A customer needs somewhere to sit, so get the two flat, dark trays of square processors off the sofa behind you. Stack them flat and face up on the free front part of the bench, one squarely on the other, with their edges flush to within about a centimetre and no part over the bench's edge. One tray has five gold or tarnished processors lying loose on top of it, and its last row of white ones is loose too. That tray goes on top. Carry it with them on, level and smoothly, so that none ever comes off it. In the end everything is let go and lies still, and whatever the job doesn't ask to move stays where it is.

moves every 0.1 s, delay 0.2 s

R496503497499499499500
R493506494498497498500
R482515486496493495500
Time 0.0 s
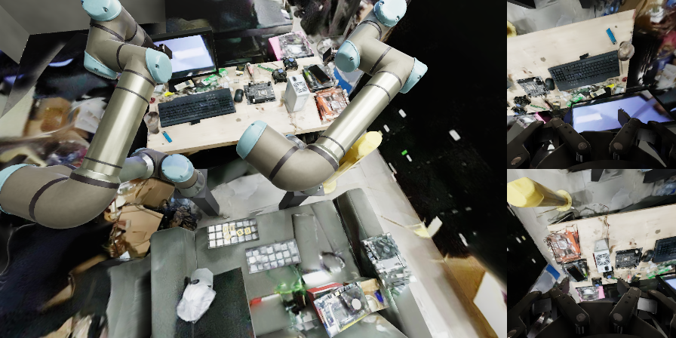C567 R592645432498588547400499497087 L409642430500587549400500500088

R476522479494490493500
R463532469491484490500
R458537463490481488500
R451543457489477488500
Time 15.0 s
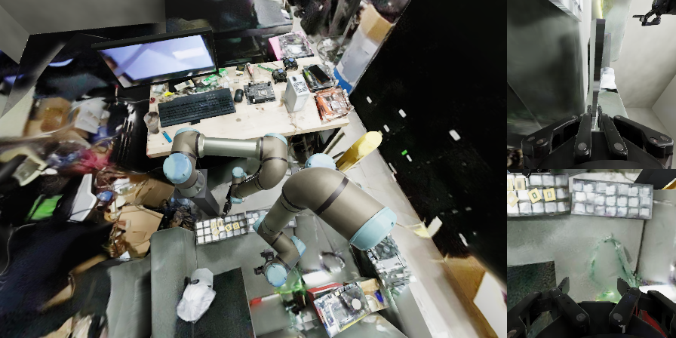C567 R525776229500600502599499516087 L459815298464500407500400500011

R493472474 L498501500
R495481482 L498501500
R498492492 L498501500
R499495496
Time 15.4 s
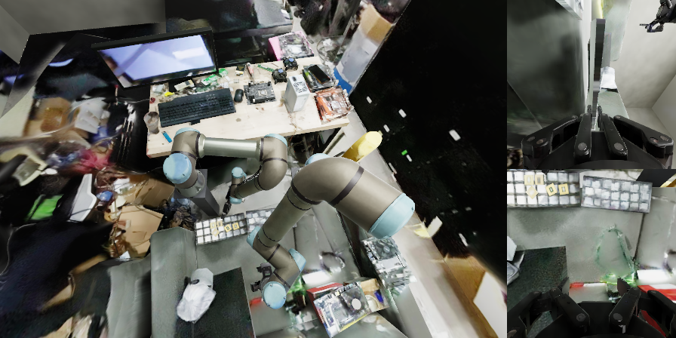C567 R522763217501600500598499518087 L459815298464500407500400500011

hold
hold
hold
hold
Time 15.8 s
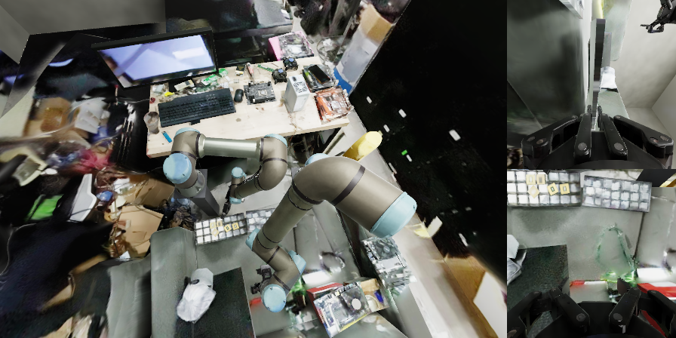C567 R521761216500600500598500518087 L459815298464500407500400500011

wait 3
L500503500
L499505500
L499508499
L498509499
L499509500
L499508500
L500507500
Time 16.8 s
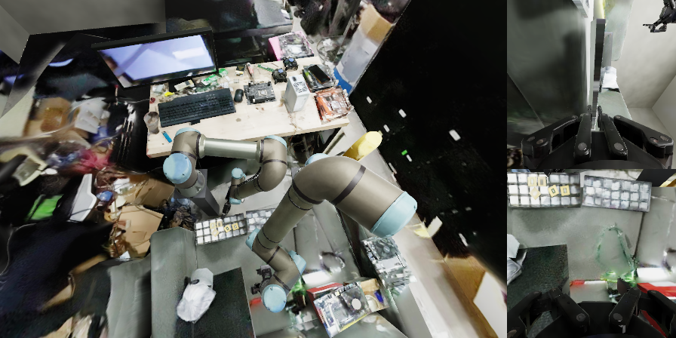C567 R521761216500600500598500518087 L458818298464500407500400500011

L500507500
L500505500
L500505500
L500503500500500500514
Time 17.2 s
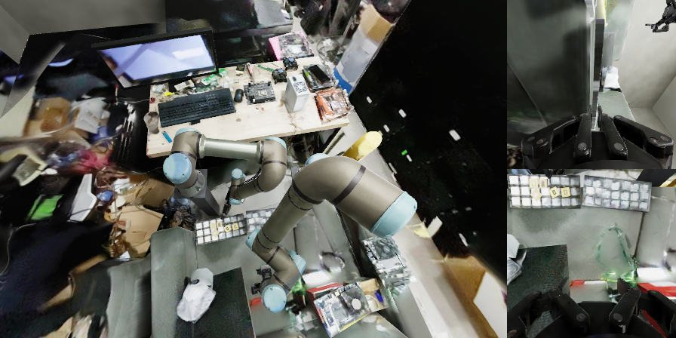C567 R521761216500600500598500518087 L458821298464500407500400500011

L500503500500500500507
L500501500500500500519
L500502500500500500510
L500501506500500500511
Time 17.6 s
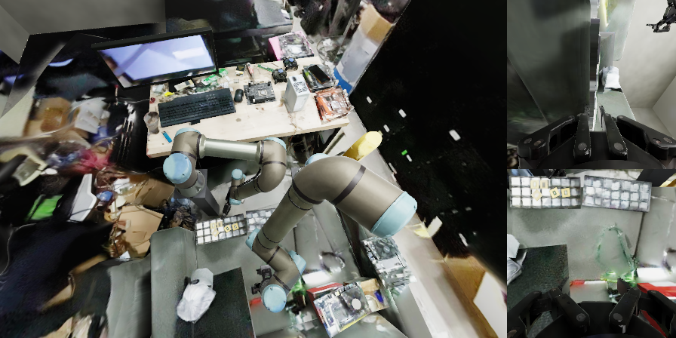C567 R521761216500600500598500518087 L458822298464500407500400500020

L500502511
L499501521
L501502526
L506501530500500499505
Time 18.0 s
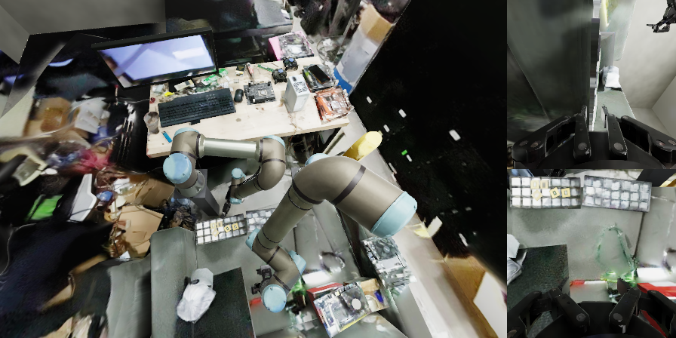C567 R521761216500600500598500518087 L457822300464500407501400500031

L511502528500500499505
L525501521500498499505
L535500515500497499500
L552499511500496499500
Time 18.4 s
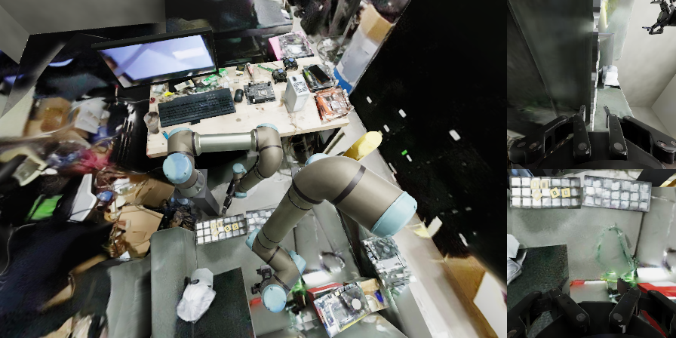C567 R521761216500600500598500518087 L460823310464500407501400500036

L562499511500495499500
L570500511500494500500
L572500512500494500500
L573499512500494500500
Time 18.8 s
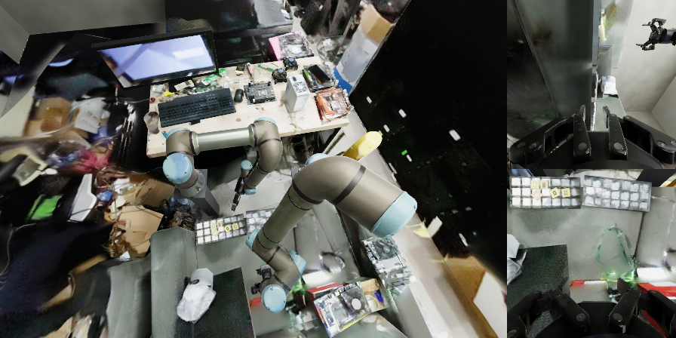C567 R521761216500600500598500518087 L478823314469500405500400500036

L574499512500494499500
L572499511500494499500
L570499511500495499500
L559499510500496499500
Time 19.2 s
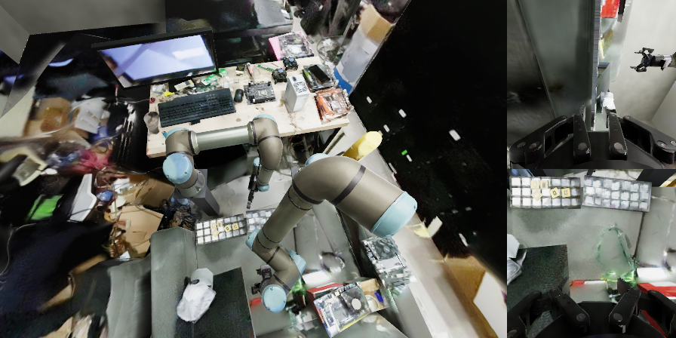C567 R521761216500600500598500518087 L506823318477500403501400500036

L550499509500496500500
L532500506500497500500
L522500504
L508500502
